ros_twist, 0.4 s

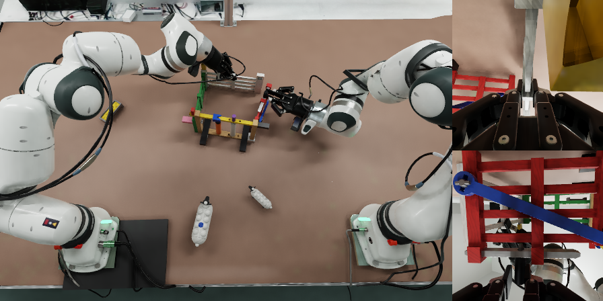R 479 -136 148, 44 90 0, -90 44 0, 20. L 594 -8 101, -9 -64 -76, 99 -14 1, 15. Camera -85 30 1055, 34 0 -94, -1 -100 0

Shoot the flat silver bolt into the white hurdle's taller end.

right_twist: {linear: {x: -0.002, y: 0.005, z: 0.000}, angular: {x: 0.00, y: -0.02, z: 0.11}}
right_gripper: {position: 0.020}
left_twist: {linear: {x: 0.001, y: 0.001, z: 0.000}, angular: {x: 0.01, y: 0.00, z: 0.00}}
left_gripper: {position: 0.000}
